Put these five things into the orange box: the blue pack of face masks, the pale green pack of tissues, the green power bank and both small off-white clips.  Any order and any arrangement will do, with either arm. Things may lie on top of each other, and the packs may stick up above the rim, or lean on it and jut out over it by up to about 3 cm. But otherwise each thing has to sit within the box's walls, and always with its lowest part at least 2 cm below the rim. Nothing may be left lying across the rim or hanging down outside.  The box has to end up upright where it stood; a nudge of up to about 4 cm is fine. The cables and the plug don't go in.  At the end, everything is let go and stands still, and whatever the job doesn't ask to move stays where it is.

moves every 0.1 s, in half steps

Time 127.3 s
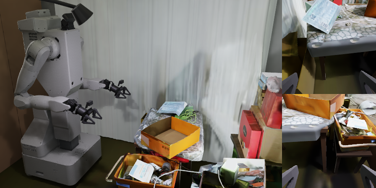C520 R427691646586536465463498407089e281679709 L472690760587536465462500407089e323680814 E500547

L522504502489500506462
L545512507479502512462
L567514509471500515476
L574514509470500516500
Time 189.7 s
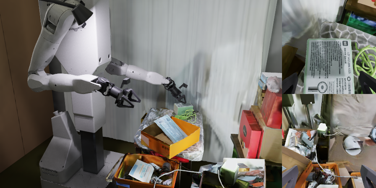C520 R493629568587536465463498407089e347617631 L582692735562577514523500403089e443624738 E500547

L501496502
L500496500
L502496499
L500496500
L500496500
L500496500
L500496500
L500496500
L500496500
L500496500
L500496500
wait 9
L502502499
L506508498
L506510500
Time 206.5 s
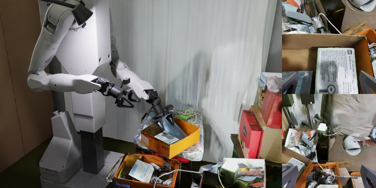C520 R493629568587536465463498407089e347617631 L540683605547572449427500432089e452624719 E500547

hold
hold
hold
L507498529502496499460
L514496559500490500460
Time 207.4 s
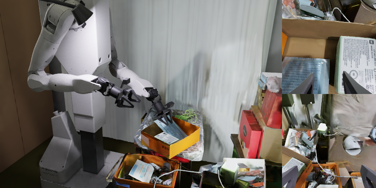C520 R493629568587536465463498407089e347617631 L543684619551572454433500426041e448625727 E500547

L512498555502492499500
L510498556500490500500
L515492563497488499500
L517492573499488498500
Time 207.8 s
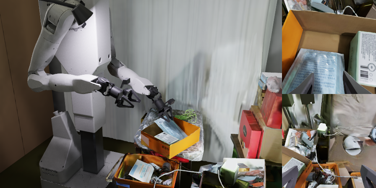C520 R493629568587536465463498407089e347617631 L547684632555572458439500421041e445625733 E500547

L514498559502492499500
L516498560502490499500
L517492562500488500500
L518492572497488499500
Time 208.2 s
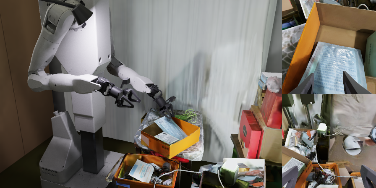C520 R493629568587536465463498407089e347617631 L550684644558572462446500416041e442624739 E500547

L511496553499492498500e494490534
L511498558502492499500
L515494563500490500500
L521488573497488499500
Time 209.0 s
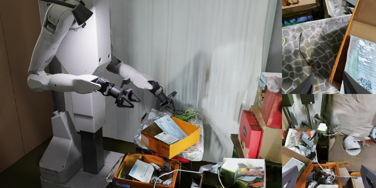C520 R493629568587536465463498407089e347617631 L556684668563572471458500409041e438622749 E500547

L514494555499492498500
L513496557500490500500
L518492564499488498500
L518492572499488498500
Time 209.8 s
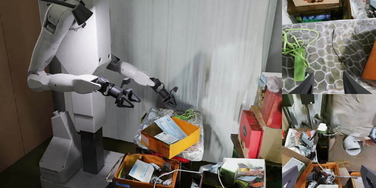C520 R493629568587536465463498407089e347617631 L562684692568571480472500404041e434619757 E500547

L512496555500490500500
L513506551501492502500
L515518556501490502500
L516522566501488502500
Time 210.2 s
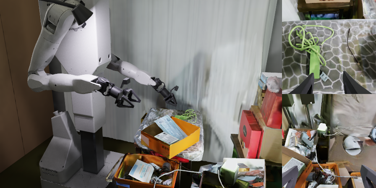C520 R493629568587536465463498407089e347617631 L564686703568572485479500402041e434618759 E500547

L514512550501492502500
L506522521500498504500
L503530503500500504500
L502534499500500506500
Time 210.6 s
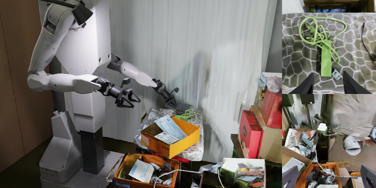C520 R493629568587536465463498407089e347617631 L565693709566574488482501402041e435618759 E500547

L508520499
L509512496499500503500
L506510493
L504510492
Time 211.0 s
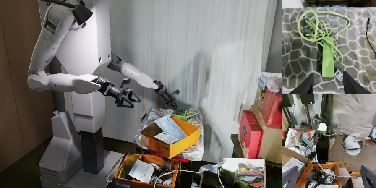C520 R493629568587536465463498407089e347617631 L565696710565576489482501402041e437619758 E500547

L502510493499500503500
L502510495
L505508496
L504502494
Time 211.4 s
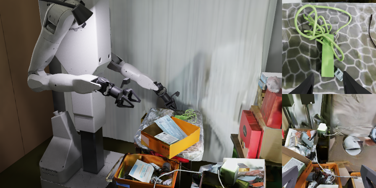C520 R493629568587536465463498407089e347617631 L565700710563577489482501402041e438619757 E500547

L504498492
L505494492
L504494492
L504492494
L504492494
L504494494
L504494494
L504494494
L504492494
L504492494
L504492494
L502494495
L502494495
L501494497
L501494497
L501494497
L501494497
L501496497
L502496499
L501496497
L501494497
L502494499
L502496499
hold
L502496499
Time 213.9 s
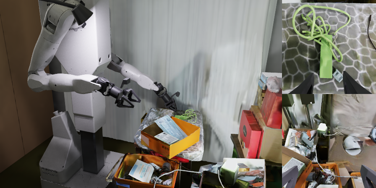C520 R493629568587536465463498407089e347617631 L565700709564576489482500402041e438619756 E500547

L500496500
L500496500
L511514500
L520532503
L517524504
L513518501
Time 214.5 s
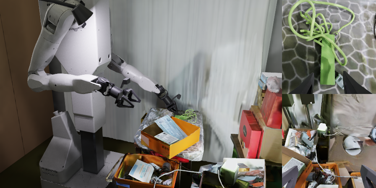C520 R493629568587536465463498407089e347617631 L568705710563577489482500402041e441620754 E500547

L511520500
L509528501
L507522502
L509516501
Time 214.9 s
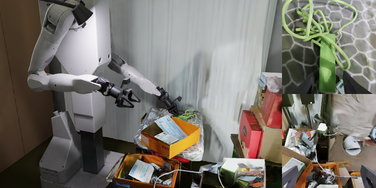C520 R493629568587536465463498407089e347617631 L570710709564576488482500402041e444620751 E500547

L507512502
L506512500
L504512499
L504512499
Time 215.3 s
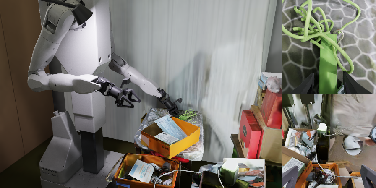C520 R493629568587536465463498407089e347617631 L571712709564576488482500402041e446620750 E500547

L504508500
hold
hold
hold
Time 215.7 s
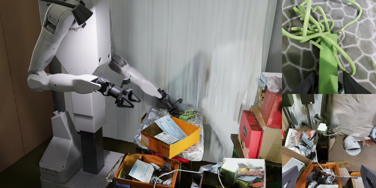C520 R493629568587536465463498407089e347617631 L571714709564576488482500402041e447621749 E500547

hold
hold
hold
hold
hold
L500496500
hold
L500496500
L500496500
L500496500
L500496500
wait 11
L500496500501502502473
L500496500501502502473
L501496502500500500484
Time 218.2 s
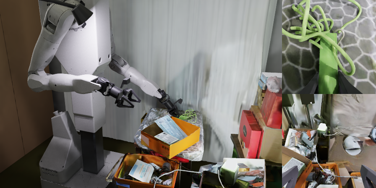C520 R493629568587536465463498407089e347617631 L571714709564576488482500402027e447621749 E500547

L500496500500500500488
L500496500500500500488
L500496500500500500488
L481492507500500504490
L460486513502500510490
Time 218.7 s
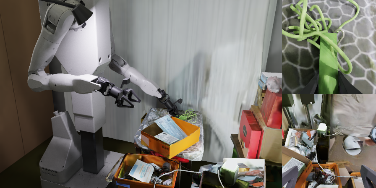C520 R493629568587536465463498407089e347617631 L569713708562578487481499402027e445620750 E500547

L441474518502502512490
L433470532505502513490
L439466531504500511490
L465432520502510499490
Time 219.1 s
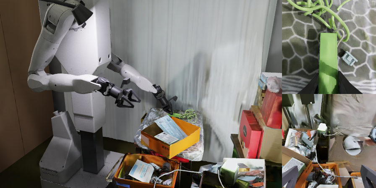C520 R493629568587536465463498407089e347617631 L557708712555583488480500402027e437618759 E500547

L484398508498518490490
L501378497497524486490
L510376492499524485490
L511414462498522490490
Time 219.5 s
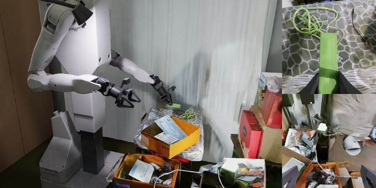C520 R493629568587536465463498407089e347617631 L557687710559577478465500406027e434613770 E500547

L510452441499518496490
L510474430499516498490
L507480450497510499490
L513482455499506498490
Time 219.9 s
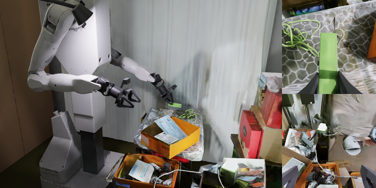C520 R493629568587536465463498407089e347617631 L557683699557577472456500410027e437612771 E500547

L514488441500508500490
L515490422499512498490
L512488442497508499490
L515490449500506500490
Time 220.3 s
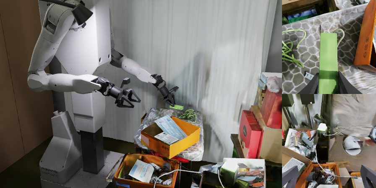C520 R493629568587536465463498407089e347617631 L558682687555577468450499413027e442614766 E500547

L517494442502508499490
L515494426500510500490
L514488446497506499490
L516486445497506499490e535498478
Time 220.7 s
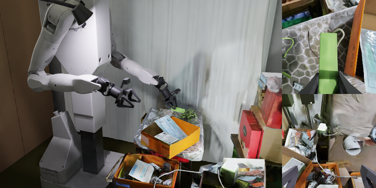C520 R493629568587536465463498407089e347617631 L560682676553578466446500416027e447616760 E500547

L513492438500508500490e542498476
L515492426500512500490
L521484454499506498490
L522484449499506498490
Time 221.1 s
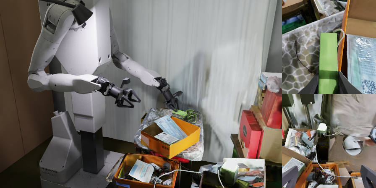C520 R493629568587536465463498407089e347617631 L562682665551578463441500420027e454617755 E500547

L515492437500508500490
L509498422500512500490
L512488440497508499490
L515484443497506499490
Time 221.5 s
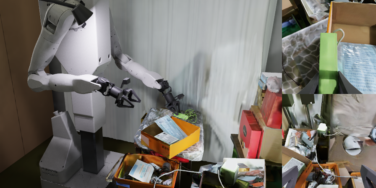C520 R493629568587536465463498407089e347617631 L562683652548578459435500424027e460618748 E500547

L515490439500508500490e543492467
L517492425500510500490e551490460
L518486444499506498490
L520488445500506500490
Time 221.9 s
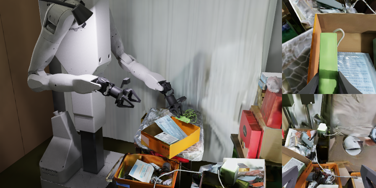C520 R493629568587536465463498407089e347617631 L564683641545579458431500427027e466617741 E500547

L515502437501508504490
L515510426503510503490
L511496443500508500490
L510516464504504505490
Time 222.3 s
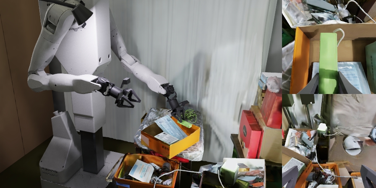C520 R493629568587536465463498407089e347617631 L565686631541580457427500431027e471617733 E500547

L511548483511502511490
L511566489516500513490e541484449
L511536489509500507490e532484465
L511518483506500504490
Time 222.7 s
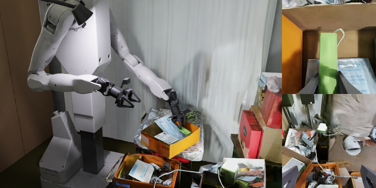C520 R493629568587536465463498407089e347617631 L565698629534587464427500432027e477615725 E500547

L513518489506500504490
L509526495507500506490
L503524497505500507490
L502518495
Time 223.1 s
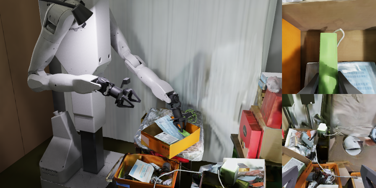C520 R493629568587536465463498407089e347617631 L566703629531589467427500432027e480614719 E500547

L504510494503500503490
L504508494e518486485
L505506492503500503490e519486487
L509504496
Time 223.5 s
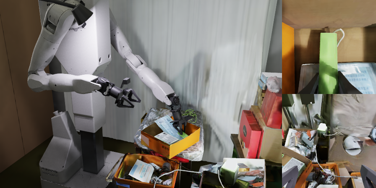C520 R493629568587536465463498407089e347617631 L566706628529591469426500432027e482613717 E500547

L509508501503500501490
L503504501
hold
hold
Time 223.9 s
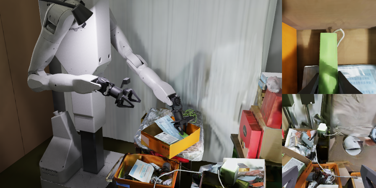C520 R493629568587536465463498407089e347617631 L567707628528591469426500432027e483612715 E500547

hold
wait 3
L500498500501500502518
L500498500501500502518
L499498498500500500514
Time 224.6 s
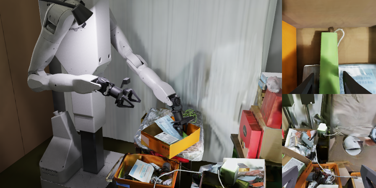C520 R493629568587536465463498407089e347617631 L567708628528591470427500432042e483612715 E500547

L500494496
L500494496
L500494496
L501494497
L500474500494500496500
L497456503489500489500
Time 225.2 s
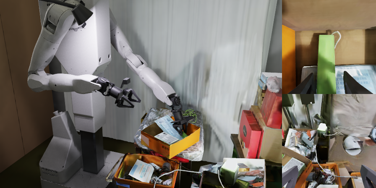C520 R493629568587536465463498407089e347617631 L567704626530590467426500433043e482613717 E500547

L492430507480500482500
L489426528477498479500
L486424554477498479500
L484422566477502479500
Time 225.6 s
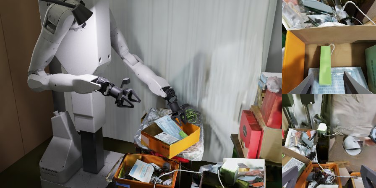C520 R493629568587536465463498407089e347617631 L565688628542577452426500433043e475615733 E500547

L489450579487504488500
L494480592496504495500
L498494591
L503492559
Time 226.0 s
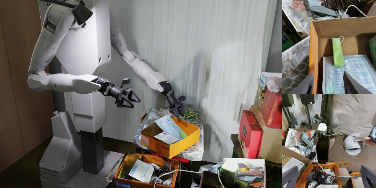C520 R493629568587536465463498407089e347617631 L564683641545573448424500435043e472612749 E500547

L497496555499502498500
L494496564497506499500
L493494577500506500500
L501502570
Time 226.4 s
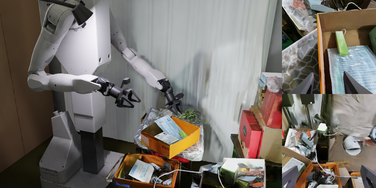C520 R493629568587536465463498407089e347617631 L563682653543572446422500437043e471609759 E500547

L504500569502502499500
L500494568
L495492577498504501500
L499500565
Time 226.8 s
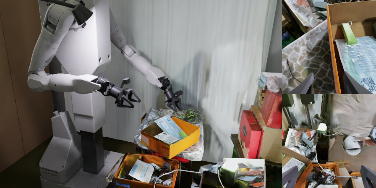C520 R493629568587536465463498407089e347617631 L563682664542572444421500439043e469605768 E500547

L501500566504502499500
L500494568500504500500
L497492578498506501500
L499498566
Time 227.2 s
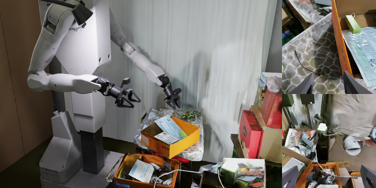C520 R493629568587536465463498407089e347617631 L562681676540571443419499442043e468600776 E500547

L502498568504502499500
L498494569
L493494579500504500500
L496498563
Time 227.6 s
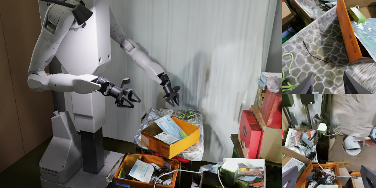C520 R493629568587536465463498407089e347617631 L562681687539571442417500444043e467594783 E500547

L501502566502502499500
L500502568500504500500
L500504579500504500500
L501534577508502504500e490488512
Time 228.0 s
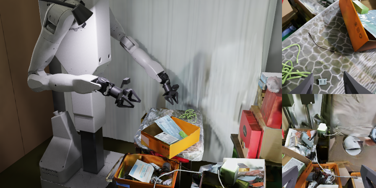C520 R493629568587536465463498407089e347617631 L561683699537571440415500447043e466591788 E500547

L506558562513500506500
L503564535511500507500
L494568502507502508500
L502566489507502506500
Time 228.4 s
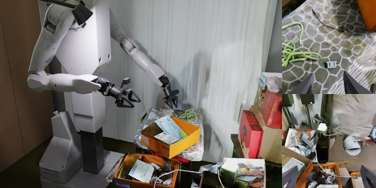C520 R493629568587536465463498407089e347617631 L562696706534577446415500447043e467594784 E500547

L510560486508500505500
L510538488506498504500
L509528490
L507530495
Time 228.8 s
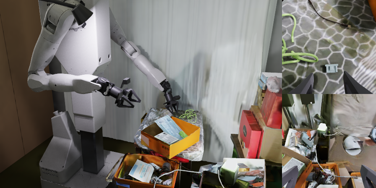C520 R493629568587536465463498407089e347617631 L563704704532580449415500447043e469598777 E500547

L504532500
L500526494501500502500
L502518493
L506512493
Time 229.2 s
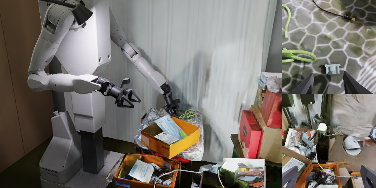C520 R493629568587536465463498407089e347617631 L563711704532581450416500446043e469602773 E500547

L506510498
L504510499
L501512497501500502500
L500512496
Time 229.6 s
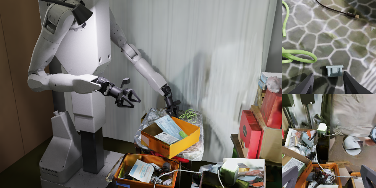C520 R493629568587536465463498407089e347617631 L564714704532581450416500446043e470603770 E500547

L502504495
hold
L500496500
L501496502
L501496502
L501496502
L501496502
L501496502
L501496502
L501496502
L501496502
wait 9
L496498491500502500495
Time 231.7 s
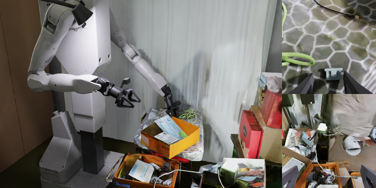C520 R493629568587536465463498407089e347617631 L564715703531581450416500446042e470603769 E500547

L495498481500502500495
L496496484502500499492
L500496489500500500492
L499496492500500500492
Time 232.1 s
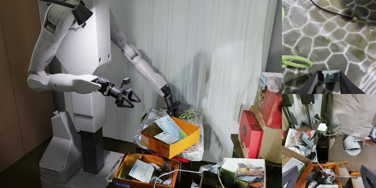C520 R493629568587536465463498407089e347617631 L563715702531581450415500447030e470604769 E500547

L500496496500500500492
L500496496500500500492
L500496496500500500492
L500496496500500500492
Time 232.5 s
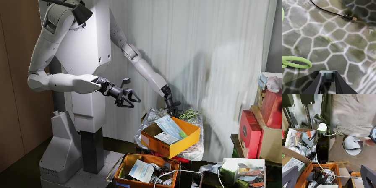C520 R493629568587536465463498407089e347617631 L563715702531581450415500447019e470604769 E500547

L500496496500500500492
L500496496500500500492
L500496496500500500495
L499472498497498497506
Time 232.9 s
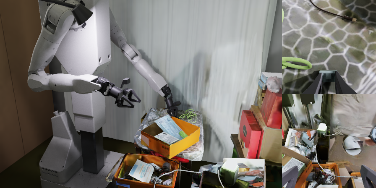C520 R493629568587536465463498407089e347617631 L563714701531581450415500447019e470603770 E500547

L499448498494498496500
L497416499492498495500
L503400518493496492500
L503388520493494492500
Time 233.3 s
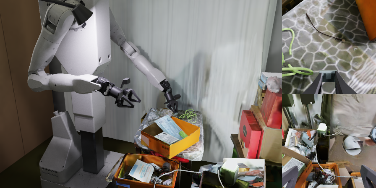C520 R493629568587536465463498407089e347617631 L563701698535576445416499446019e468599777 E500547

L497386510491494493500
L493408464492496495500
L491434431494496496500
L493466413
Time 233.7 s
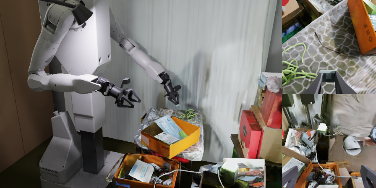C520 R493629568587536465463498407089e347617631 L564682693541572444419501441019e466595784 E500547

L494484404496498501500
L501496412e501540446
L503494445e497526463
L501496446
